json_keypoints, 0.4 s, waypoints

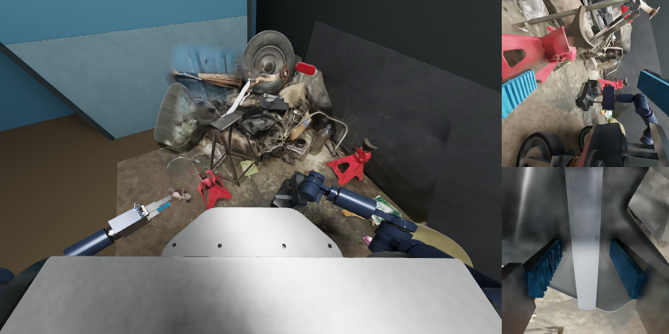R 459 -233 70, 10 10 -99, -99 6 -10, 44. L 335 340 332, 71 -63 -33, -3 -49 87, 91. Base. Camera 154 2 883, 54 0 -84, 1 -100 0
{"right": {"points": [446.5, -245.0, 188.6, 490.9, -234.4, 73.1, 426.8, -230.8, 66.7]}, "left": {"points": [250.6, 415.5, 370.9, 333.8, 313.2, 380.4, 337.0, 367.2, 283.1]}, "base": [0.0, 0.0, 0.000]}

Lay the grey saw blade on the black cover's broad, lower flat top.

{"right": {"points": [436.8, -249.5, 254.2, 480.6, -238.3, 138.6, 417.1, -235.6, 132.4]}, "left": {"points": [250.5, 415.5, 370.8, 333.7, 313.1, 380.7, 337.1, 367.3, 283.1]}}
